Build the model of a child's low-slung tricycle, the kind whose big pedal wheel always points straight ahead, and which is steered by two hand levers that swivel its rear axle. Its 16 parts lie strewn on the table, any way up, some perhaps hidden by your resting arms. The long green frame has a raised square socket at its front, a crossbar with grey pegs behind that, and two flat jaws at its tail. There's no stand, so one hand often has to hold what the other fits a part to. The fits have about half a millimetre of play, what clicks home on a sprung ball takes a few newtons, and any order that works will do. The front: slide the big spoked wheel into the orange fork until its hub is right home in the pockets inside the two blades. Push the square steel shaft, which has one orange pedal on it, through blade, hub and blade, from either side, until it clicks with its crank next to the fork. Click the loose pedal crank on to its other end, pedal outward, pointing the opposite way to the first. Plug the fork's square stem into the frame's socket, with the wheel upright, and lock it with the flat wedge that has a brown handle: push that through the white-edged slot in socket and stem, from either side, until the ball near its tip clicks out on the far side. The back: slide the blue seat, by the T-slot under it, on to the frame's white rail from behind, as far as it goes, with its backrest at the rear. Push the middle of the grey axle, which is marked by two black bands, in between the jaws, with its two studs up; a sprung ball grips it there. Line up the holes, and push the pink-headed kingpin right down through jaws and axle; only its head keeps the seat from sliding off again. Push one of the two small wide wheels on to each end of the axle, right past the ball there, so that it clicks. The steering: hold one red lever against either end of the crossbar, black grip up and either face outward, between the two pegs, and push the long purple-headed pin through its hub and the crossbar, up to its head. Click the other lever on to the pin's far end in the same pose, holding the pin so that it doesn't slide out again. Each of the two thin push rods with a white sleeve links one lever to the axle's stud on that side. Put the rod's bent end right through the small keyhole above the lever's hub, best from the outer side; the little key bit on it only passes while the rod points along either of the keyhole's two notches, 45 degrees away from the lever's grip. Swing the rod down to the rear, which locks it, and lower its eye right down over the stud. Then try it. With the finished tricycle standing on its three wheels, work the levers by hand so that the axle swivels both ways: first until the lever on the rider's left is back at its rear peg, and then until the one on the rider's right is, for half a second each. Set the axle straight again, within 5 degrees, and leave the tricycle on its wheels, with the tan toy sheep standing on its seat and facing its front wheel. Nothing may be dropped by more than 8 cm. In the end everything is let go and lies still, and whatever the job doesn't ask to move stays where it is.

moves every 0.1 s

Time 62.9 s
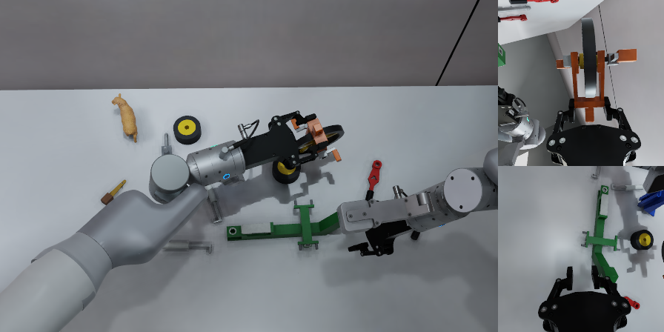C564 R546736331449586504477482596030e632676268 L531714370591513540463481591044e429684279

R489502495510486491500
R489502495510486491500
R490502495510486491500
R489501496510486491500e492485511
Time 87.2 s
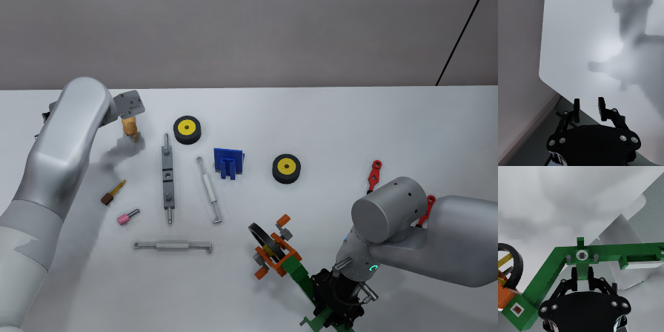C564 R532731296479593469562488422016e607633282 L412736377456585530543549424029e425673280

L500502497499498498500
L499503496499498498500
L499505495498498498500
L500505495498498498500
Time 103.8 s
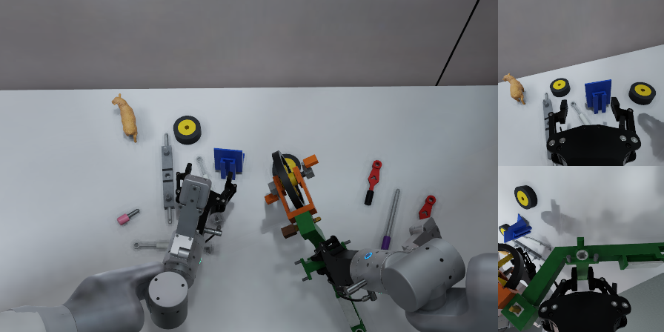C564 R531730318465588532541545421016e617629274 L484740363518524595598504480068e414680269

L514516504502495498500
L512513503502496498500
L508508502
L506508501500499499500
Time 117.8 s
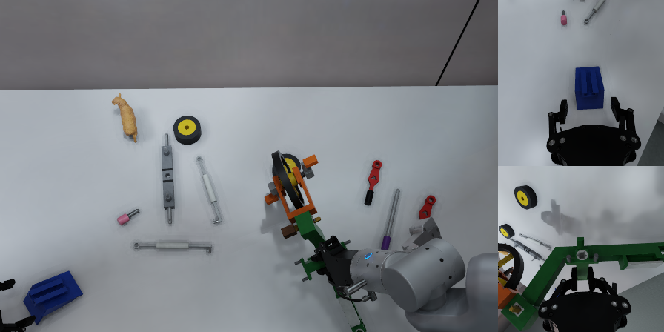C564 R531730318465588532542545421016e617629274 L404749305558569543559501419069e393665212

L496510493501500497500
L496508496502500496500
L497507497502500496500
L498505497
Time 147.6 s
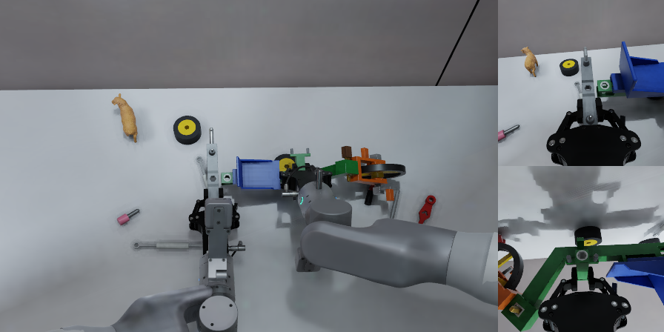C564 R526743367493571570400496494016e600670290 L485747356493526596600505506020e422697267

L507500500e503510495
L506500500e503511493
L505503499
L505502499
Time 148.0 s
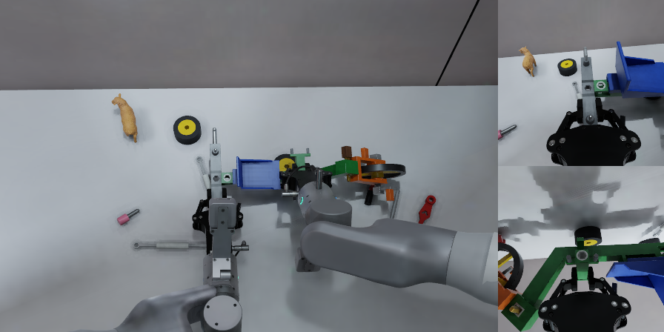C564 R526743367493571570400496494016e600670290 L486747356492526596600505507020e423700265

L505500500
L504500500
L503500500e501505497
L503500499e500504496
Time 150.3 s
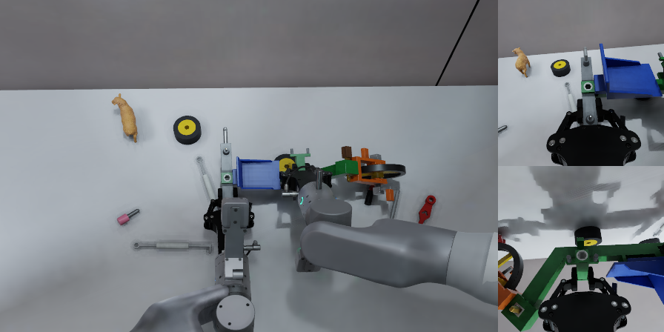C564 R526743367493571570400496494016e600670290 L491747356493526596600505506020e427706263

hold
hold
L500500500500500500514
L500500499500500500509
L500499495500500500507
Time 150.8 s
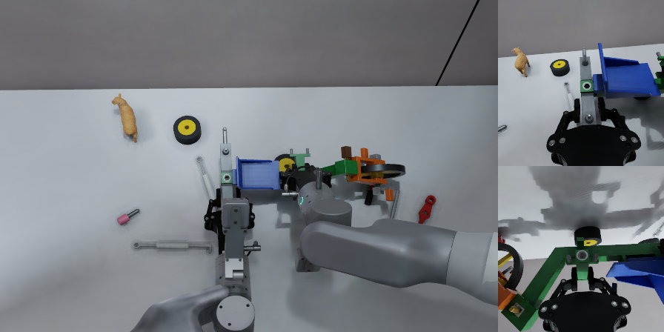C564 R526743367493571570400496494016e600670290 L492747356493526596600505506028e426706262

L499497491
L500496482e495508485
L500494475e494511481
L498496476500501502500
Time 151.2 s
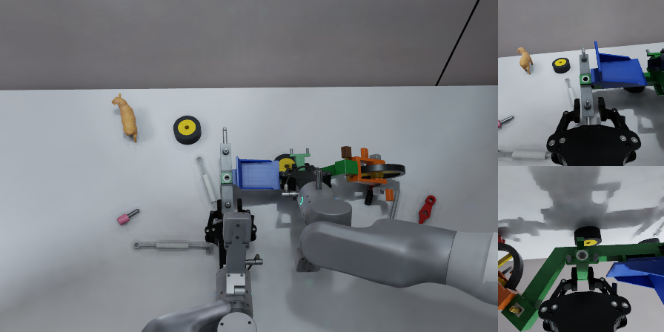C564 R526743367493571570400496494016e600670290 L492745348494526596600506505028e424708258

L496495482502504505500
L491494491504507510500
L488495496505509513500e481493485
L486493500506510514500e480492483
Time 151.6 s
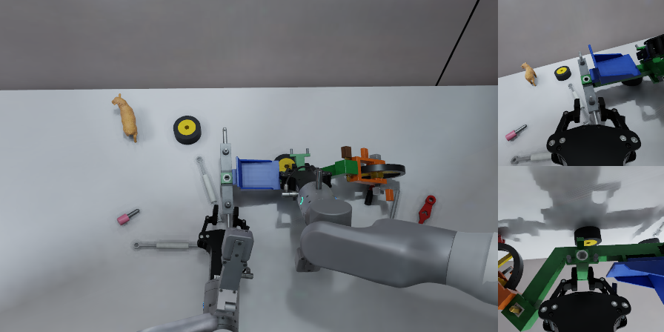C564 R526743367493571570400496494016e600670290 L490742345502519598598520494028e418705254

L485496500505510514500
L485495501506509515500
L486494501507509515500
L487495501506510515500
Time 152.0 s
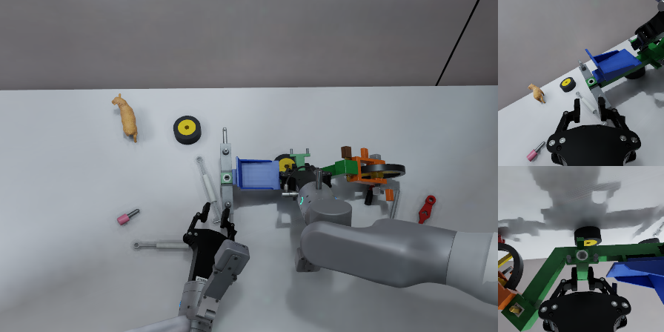C564 R526743367493571570400496494016e600670290 L486740344514512598589541482028e411699250

L485496501506510515500
L485496502507510515500
L485497502507510515500
L485496502506510515500
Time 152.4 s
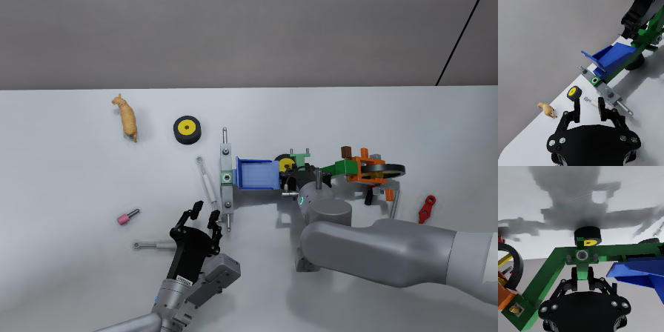C564 R526743367493571570400496494016e600670290 L482738344529508595574561473028e405691248

L485496502506510515500
L485496503507510515500
L485497502507510515500
L485497502507509514500
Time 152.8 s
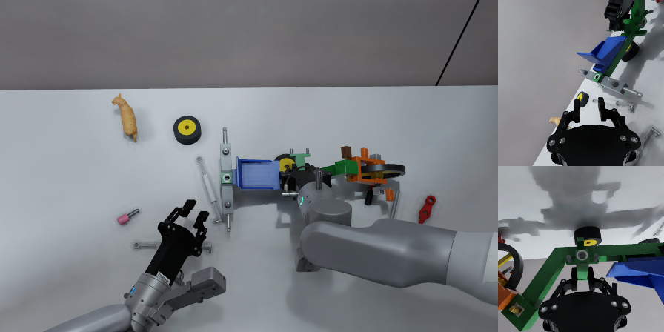C564 R526743367493571570400496494016e600670290 L478737344542507590554578469028e401685245

L485498502507509514500
L486498502506510515500
L485497503506510515500
L485497503507510514500
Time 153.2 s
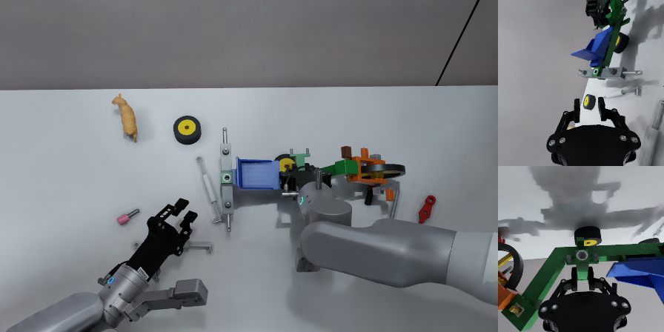C564 R526743367493571570400496494016e600670290 L474737344555509583531590469028e398680243

L485498503507510514500
L486499503507510515500
L486498503507510515500
L486498502507510514500
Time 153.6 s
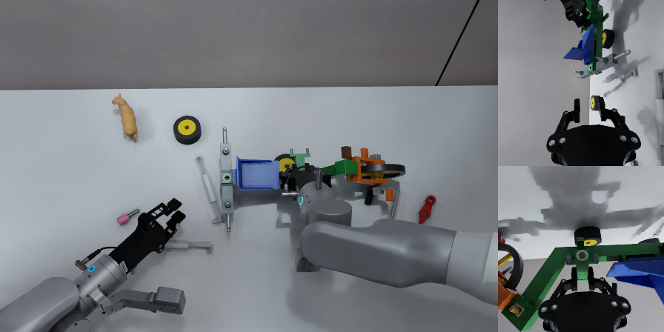C564 R526743367493571570400496494016e600670290 L470737344565515574506597475028e397676242

L485498503507509514500
L486500503507510514500
L487499503507510514500
L486500503506510515500e499499498
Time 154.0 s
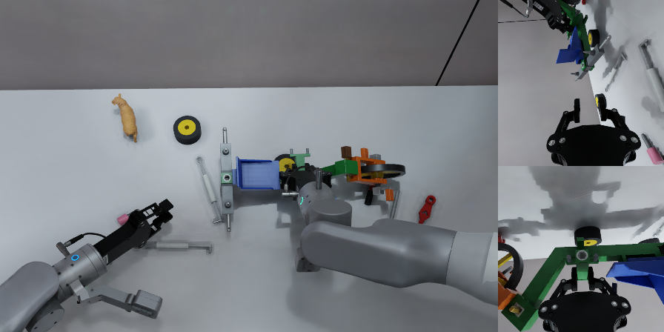C564 R526743367493571570400496494016e600670290 L466738343573523565482597486028e397674242

L487499503506510514500
L486500503507509514500
L487501502507510514500
L488498503507510514500
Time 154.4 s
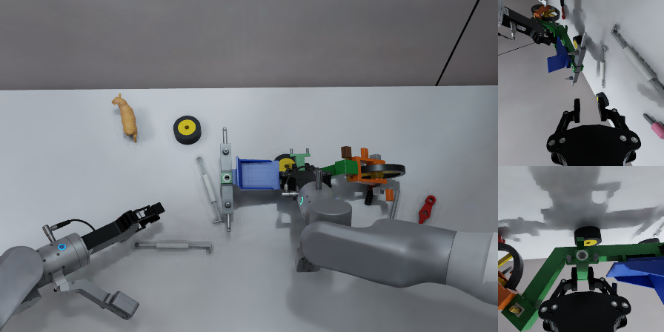C564 R526743367493571570400496494016e600670290 L461740343576534556460592499028e397673242

L488498503507510514500
L490498503507511513500
L489500504507511513500
L490500503507511514500
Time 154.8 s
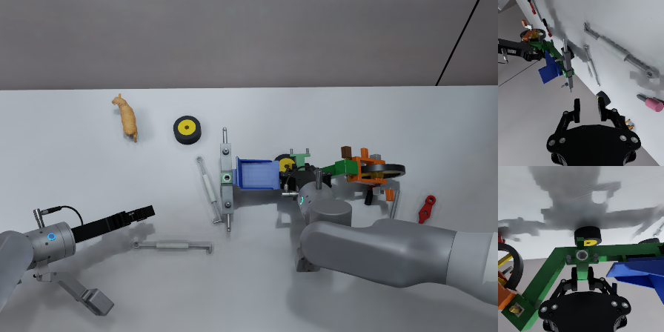C564 R526743367493571570400496494016e600670290 L456741343576545547442580515028e397672244

L490500503506510514500
L491500503506510514500
L491500503507511514500
L491501502507511513500
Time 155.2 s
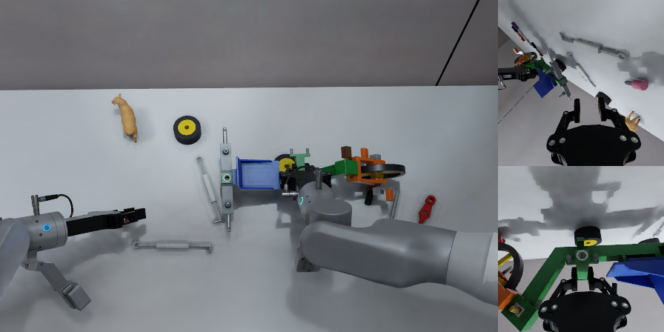C564 R526743367493571570400496494016e600670290 L451742343571557540430564532028e397670246

L490502502506511513500
L490503502506511514500
L491503502506511514500
L492503502506511514500
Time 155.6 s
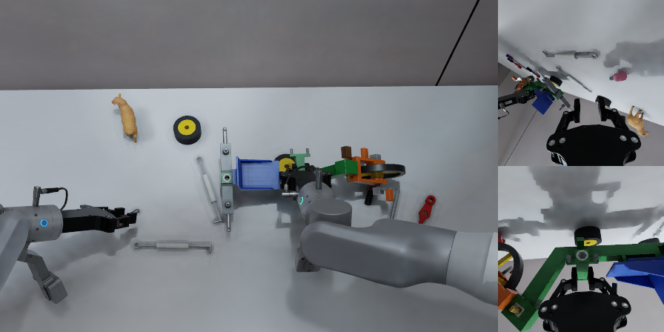C564 R526743367493571570400496494016e600670290 L447744343565568535425548546028e398669247

L491503502507511514500
L492504502507511513500
L492505501506511513500
L492506501506511513500
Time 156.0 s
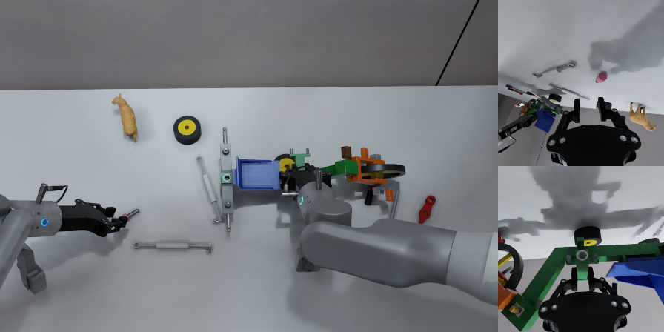C564 R526743367493571570400496494016e600670290 L442748343553578532427524564028e398668249

L493505501506510512500
L497504500503506508500
L498503500503505506500
L496504501503506507500
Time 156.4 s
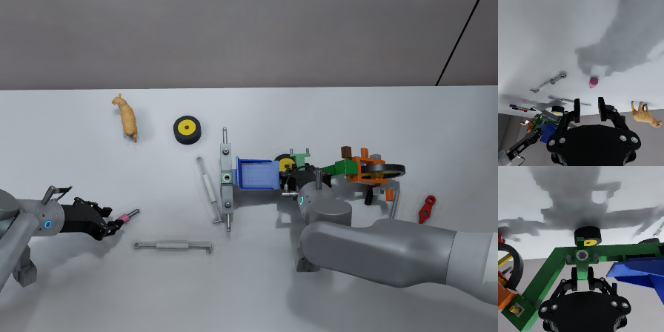C564 R526743367493571570400496494016e600670290 L439750343546583532431511572028e398667249

L495504500503506508500
L497502501503505506500
L498502501502505505500
L496503500502505506500
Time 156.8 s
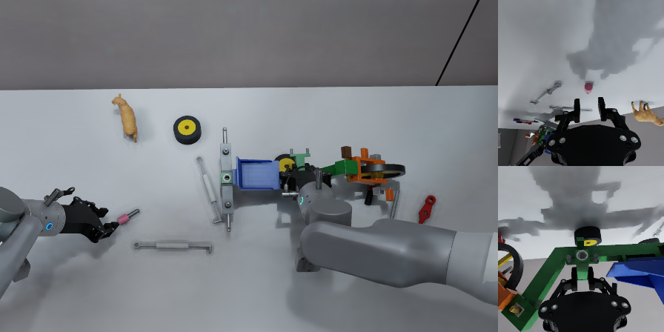C564 R526743367493571570400496494016e600670290 L437751343540586531436502577028e398666249

L499501500502503503500
hold
hold
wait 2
L503507503
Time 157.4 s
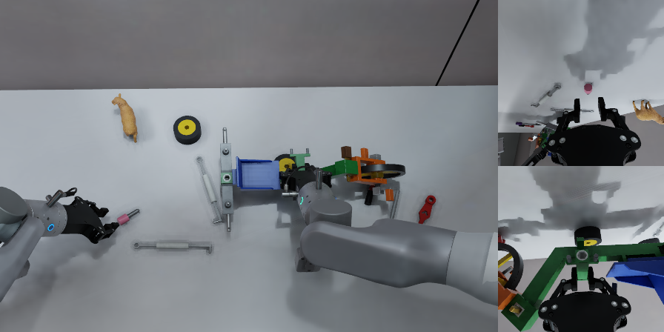C564 R526743367493571570400496494016e600670290 L437752344539586532437499578028e399667250

L506515506
L509521506
L509522505
L507517504
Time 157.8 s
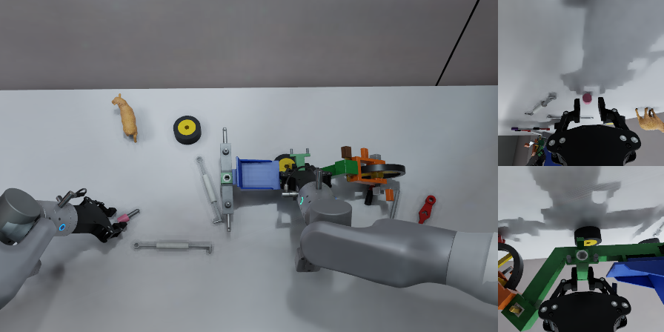C564 R526743367493571570400496494016e600670290 L439758346539586532437499578028e401669253

L506511502
L504506502500500500479
L503504501500500500479
L502502500500500500481
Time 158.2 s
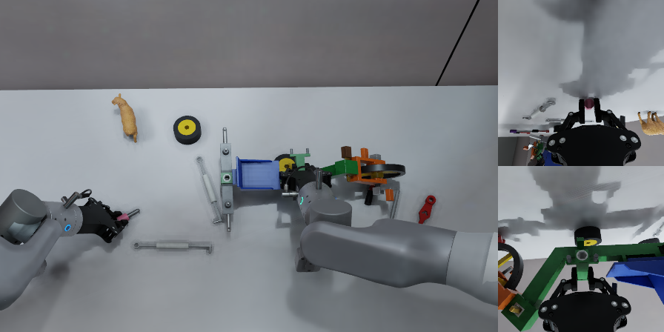C564 R526743367493571570400496494016e600670290 L441761347539586532437499578014e402670255

L502502500499500500487
L501502500499500500487
L501502500500500500487
L501502499
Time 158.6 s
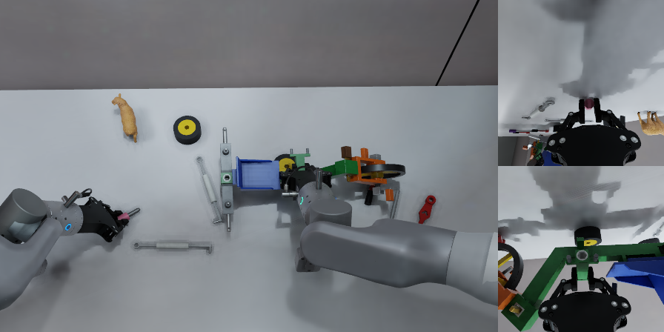C564 R526743367493571570400496494016e600670290 L441761347539586533437499578014e402670255

L501497499
L501493498
L500484500
L498478502
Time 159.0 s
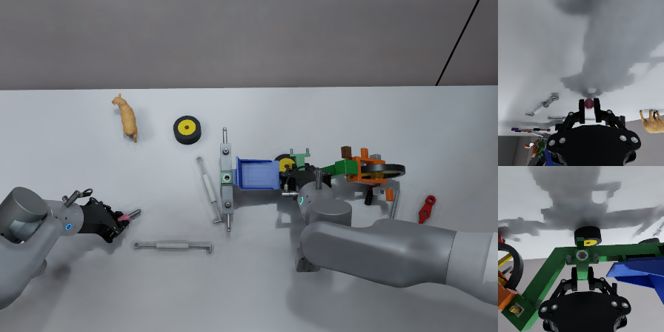C564 R526743367493571570400496494016e600670290 L441758346539587531437500578014e401669254

L498479503
L499483503
L499490502
L499495502
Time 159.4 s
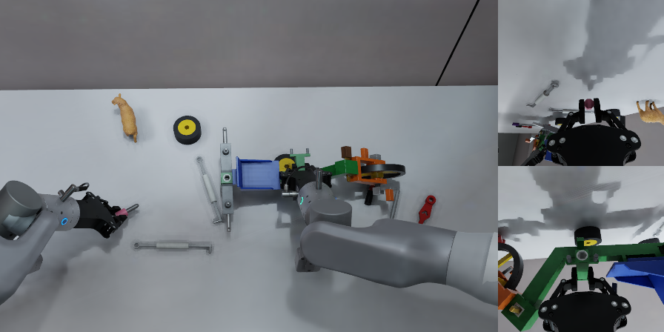C564 R526743367493571570400496494016e600670290 L441753346539586532437500578014e400667253

L499497502
L499497502
L499497502
L499498501
hold
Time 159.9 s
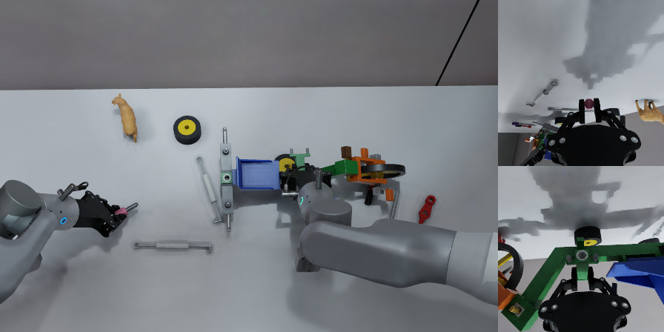C564 R526743367493571570400496494016e600670290 L441753347539586532437500578014e400667253

hold
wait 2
R504501501498499499490 L503500500498498499490
R509503501496497497490 L505499501496496498490
R519505503493494495490 L511498502493492496490
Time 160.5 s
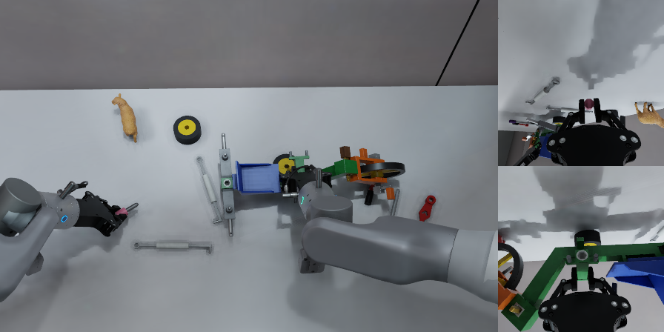C564 R527744366491574566401498489016e601669290 L442752346540587530433505574014e401667254

R529507505490492493490 L515497503490488494490
R533507507490492492490 L517497503490487493490
R532507507490492492490 L516498503490487494490
R526508505492494493490 L516499502489488494490
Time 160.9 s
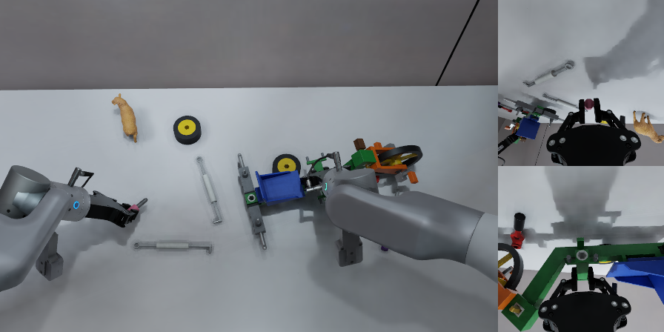C564 R537748367492584553403507475016e604665289 L448751347542587525421522558014e403668258

R521507505495497495490 L517498502489488493490
R511508503498499498490 L517498502489487493490
R506508502 L517498502489487494490
R503507500 L517498502489487494490
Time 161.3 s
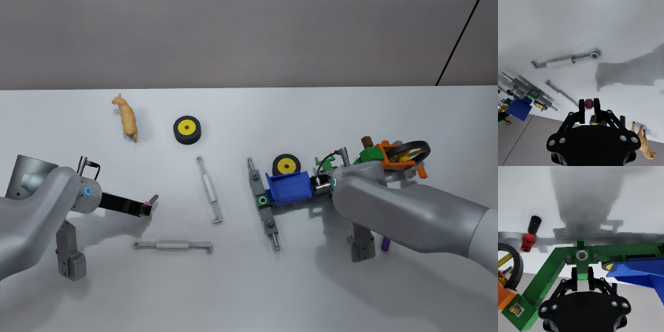C564 R541750368494586551404509473016e604664289 L454749348547586519415538536014e406670262

R502506500 L517499502489487493490
R502503501 L516499502489487493490
R501502500 L516499501489487494490e507497510
L517499501489487494490e507494510
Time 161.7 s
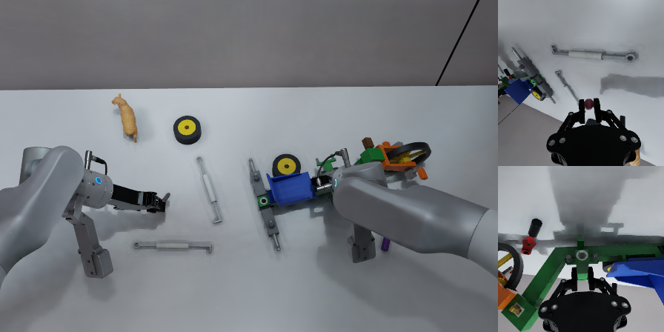C564 R541751368494586551404509473016e604665289 L461748348552584515415551511014e409672266

L514498503490487495490
L515498503490487494490
L515499502489488494490
L515499502489488494490
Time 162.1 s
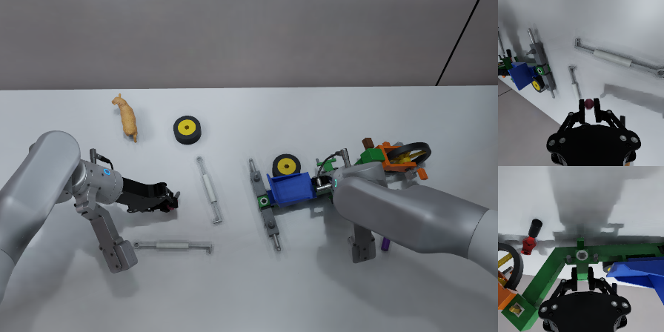C564 R541751368494586551404509474016e604665289 L467747349558581513420559486014e411671269

L515498503489487494490
L515499502489487494490e505493507
L515499502489487494490e505494506
L514499501489487495490
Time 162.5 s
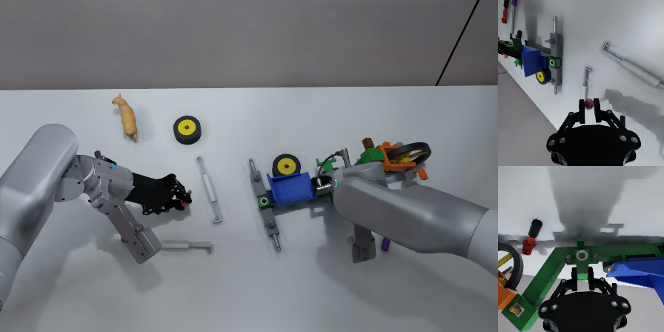C564 R541751368494586551404509474016e604665289 L473746350563577512432562460014e413669271

L514498501489487494490
L516498500489487494490
L516499501489487494490
L517499500489488494490
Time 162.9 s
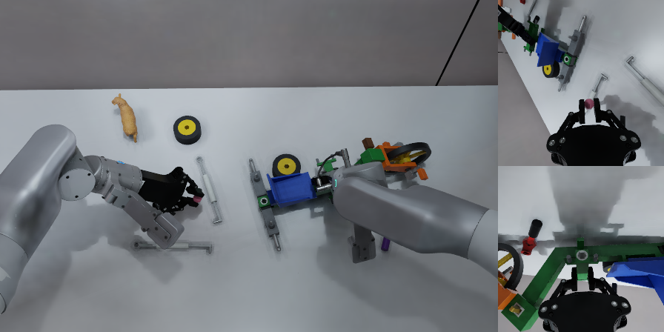C564 R541751368494586551404509474016e604665289 L479744352568572514449560438014e414669272

L516500500489488494490
L517500499489488494490
L516500499488487494490
L517499499489487493490
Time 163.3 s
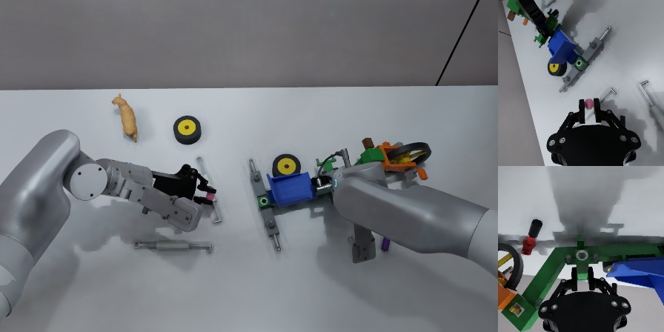C564 R541751368494586551404509474016e604665289 L484743352571569516466553423014e414670272

L517499499489488493490
L516499499489488493490
L515499500489487494490
L516499499488487493490
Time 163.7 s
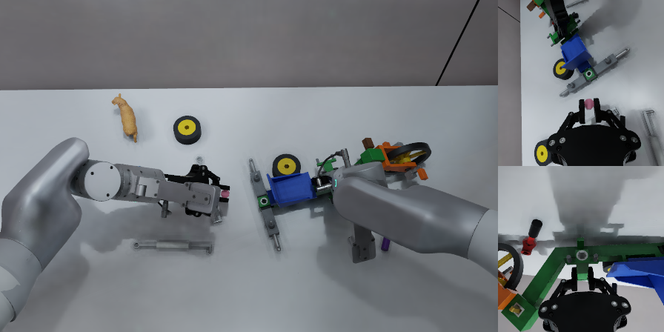C564 R541751368494586551404509474016e604665289 L491742353574564519487542410014e414672271

L515498500489487493490
L515499500489487494490
L516498499489487493490
L516498500489487493490
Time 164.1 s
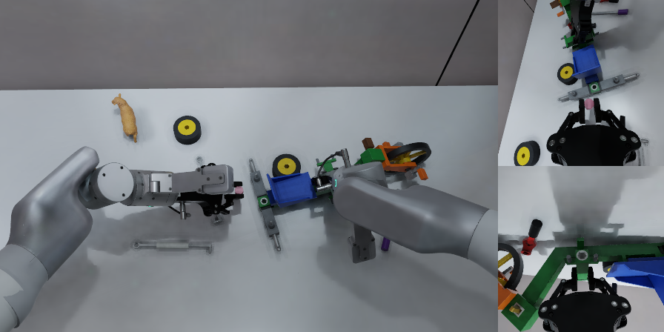C564 R541751368494586551404509474016e604665289 L498740354576559525512525404014e414673271

L515499500488487493490
L515499500488487493490
L516499499489487494490
L516499498490488494490e501512497
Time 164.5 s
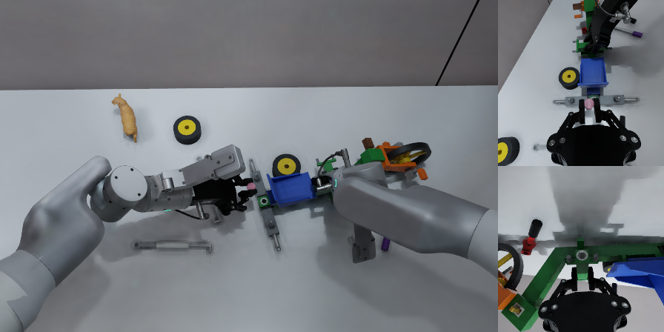C564 R541751368494586551404509474016e604665289 L504739355576557532533508406014e414675270

L516500498490489494490e501512497
L510502498493493496490
L506506498497498498490
L505507499498498498490
